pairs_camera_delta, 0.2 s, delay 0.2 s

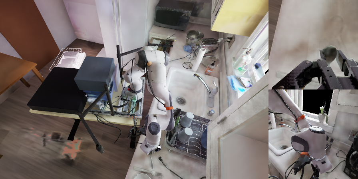R 120 456 964, 3 71 70, 100 -3 -1, 28. Camera 1097, 0 -62 -79

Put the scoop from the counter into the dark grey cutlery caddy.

position x=+34 y=-71 z=-45 rotation rx=+15.7 ry=+13.6 rz=-0.3 grip=-28
